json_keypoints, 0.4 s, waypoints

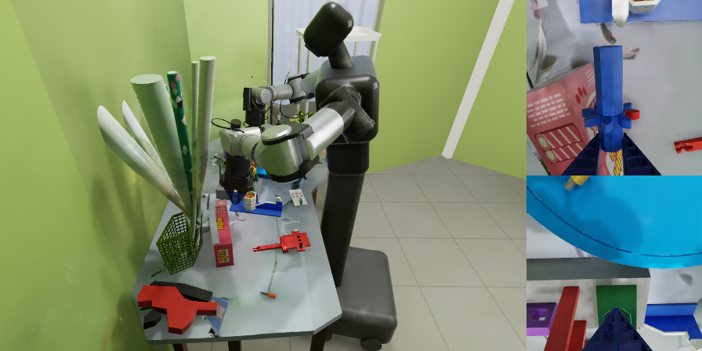R 346 -71 133, -1 25 -97, -100 -2 0, 0. L 344 248 140, 12 -11 -99, -99 -2 -12, 19. Camera 58 1124 886, 17 -81 -57, -98 -20 0
{"right": {"points": [346.7, -101.5, 249.0, 355.6, -70.7, 133.0, 335.6, -71.2, 133.0]}, "left": {"points": [329.1, 261.2, 258.3, 324.5, 247.1, 137.6, 363.2, 248.0, 142.3]}}

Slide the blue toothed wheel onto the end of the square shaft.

{"right": {"points": [346.1, -101.7, 250.0, 355.5, -70.9, 134.0, 335.5, -71.4, 134.0]}, "left": {"points": [322.5, 260.3, 254.3, 326.1, 245.8, 134.8, 346.0, 246.1, 137.1]}}
